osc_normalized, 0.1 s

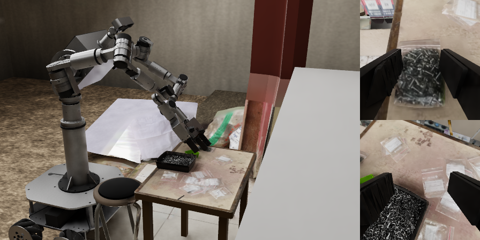R 552 -157 134, 52 26 -81, 46 -89 1, 72. L 540 107 23, 70 -2 -72, -2 -100 0, 50. Camera 1024 -1686 848, -31 89 -34, 94 33 0

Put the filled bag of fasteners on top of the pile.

[0.000, 0.000, 0.000, 0.000, 0.000, 0.000, -1.00, 0.000, 0.000, 0.000, 0.000, 0.000, 0.000, -0.19]
